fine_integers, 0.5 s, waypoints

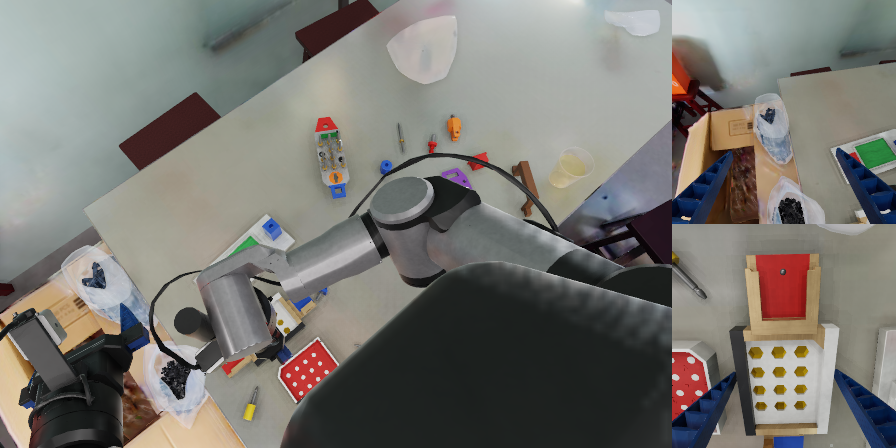R 315 29 24, 0 0 -100, 100 1 0, 96. L 437 217 239, 80 -12 -58, -15 -99 0, 101. Camera 142 -1 886, 28 -23 -93, -64 -76 0
31538,2925,2427,22094,22277,-4,9638,43720,21698,23872,27281,-2061,13958,10100

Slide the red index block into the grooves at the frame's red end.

31515,2970,4989,22068,22284,-18,9684,43720,21698,23872,27281,-2061,13958,10100
